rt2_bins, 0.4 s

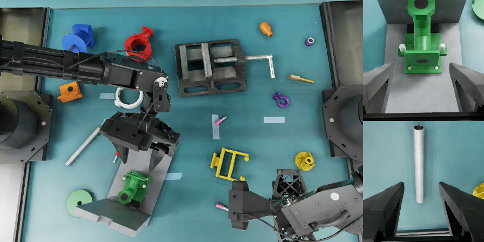R -203 -226 64, -1 -25 -97, 100 -7 1, 35. L -109 114 102, -71 27 -64, 36 93 -1, 57. Camera -142 2 673, 23 2 -97, -1 -100 -2

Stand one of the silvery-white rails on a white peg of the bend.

0 128 127 128 128 128 128 136 128 128 128 128 128 128 64
